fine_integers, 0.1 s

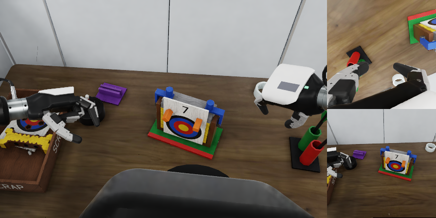R 416 -226 255, 12 -7 -99, 59 81 1, 42, tips -5 109 185, -5 171 180, -14 122 115, -33 124 111, -52 128 109. L 384 215 226, -55 -74 -39, 81 -59 -1, 44, tips 10 110 183, 8 172 178, 17 123 114, 36 124 110, 55 128 108. Camera -3 21 815, 61 2 -79, 4 -100 0
41585,-22629,25473,9242,28554,-507,4215,-547,10940,18516,-469,17101,18006,-1415,12208,11476,-3332,12412,11133,-5214,12765,10898,38360,21472,22569,20218,10396,-13488,4353,976,11034,18268,775,17248,17786,1714,12345,11426,3555,12387,11010,5493,12768,10777

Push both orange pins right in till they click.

41589,-22637,25468,9259,28548,-511,5013,-547,10975,18507,-469,17076,18000,-1410,12211,11453,-3329,12413,11120,-5214,12765,10898,38330,21452,22626,20225,10380,-13490,5031,976,11073,18259,775,17220,17781,1712,12345,11419,3555,12388,11010,5493,12768,10777
